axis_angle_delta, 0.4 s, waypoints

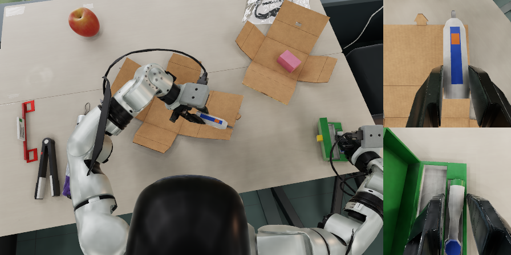R 260 -437 23, 74 2 -67, 4 -100 1, 23. L 282 -27 124, -25 -70 -67, -94 34 -1, 24. Camera 76 3 671, 31 0 -95, 0 -100 0

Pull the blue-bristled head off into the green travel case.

right position: -0.3 -0.1 2.9; rotation: -0.77 -0.30 0.56 0.1; gripper: 2.3
left position: 0.0 0.0 0.0; rotation: -0.30 -0.05 -0.95 0.1; gripper: 0.9
